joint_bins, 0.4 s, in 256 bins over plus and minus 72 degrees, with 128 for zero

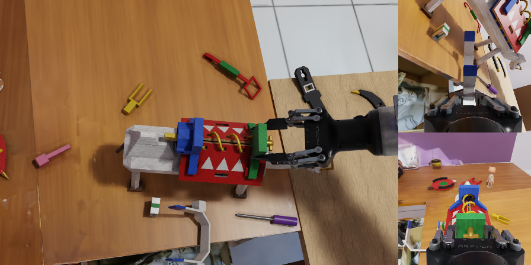R joints -14 50 -25 80 33 -13 -55, 525 3 184, 9 86 -50, 99 -10 0, 48. L joints 91 -56 -17 -108 -75 18 9, 338 95 33, 66 -63 -42, -4 -58 81, 22. Camera 294 213 872, 34 -16 -93, -6 -99 14

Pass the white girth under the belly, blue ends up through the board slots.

128 128 128 128 128 128 128 8 124 127 129 130 127 130 127 0
